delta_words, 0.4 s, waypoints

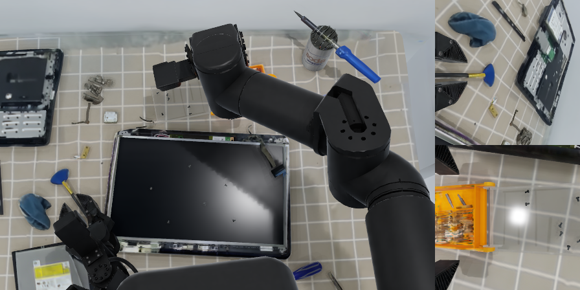R 29 1097 383, 14 99 3, -21 0 98, 108. L -287 1087 129, -47 61 64, 80 0 60, 28. Camera 1109, 0 97 23, 100 0 0

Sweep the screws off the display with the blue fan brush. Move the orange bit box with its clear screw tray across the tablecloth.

R left 1 down 9 near 1 tipaway 0 L down 3 away 1 tipaway 0 close 1
